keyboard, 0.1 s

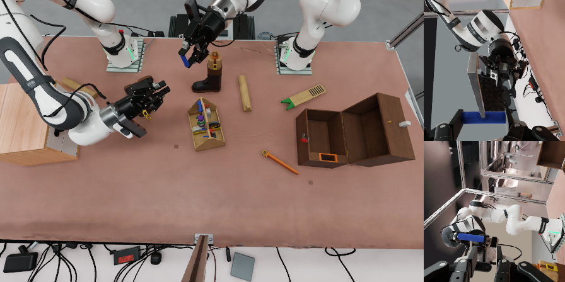R -164 545 383, 87 -19 46, 24 97 -5, 29. L -87 485 448, -59 17 -79, 19 98 7, 58. Camera 936, 0 95 32, 100 0 0

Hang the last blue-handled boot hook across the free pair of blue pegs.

L> a1 f4 s7 k1 x41
